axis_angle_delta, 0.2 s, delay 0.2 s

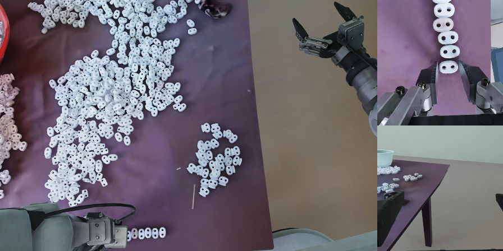R 546 -190 156, 95 18 -24, 19 -98 1, 100. L 184 345 13, -3 -17 -99, -98 17 0, 24. Camera 135 184 965, 26 -6 -96, -22 -97 0

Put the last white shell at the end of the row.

left position: -0.2 -0.2 0.1; gripper: 3.5
